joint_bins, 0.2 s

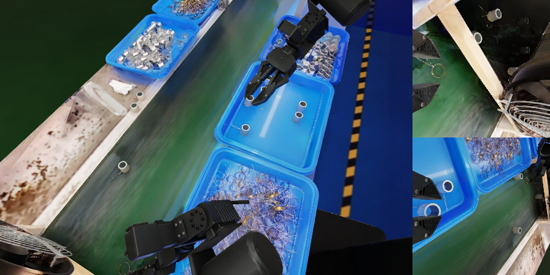R joints 38 -103 28 -102 -53 -36 14, 310 -325 91, 40 66 -63, 86 -51 1, 25. L joints -1 11 -34 -103 47 13 81, 439 183 40, 59 49 -64, 64 -76 0, 38. Camera 282 142 596, 18 -49 -85, -94 -34 0

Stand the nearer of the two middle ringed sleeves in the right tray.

129 138 132 145 132 118 138 34 128 128 127 128 128 127 128 94
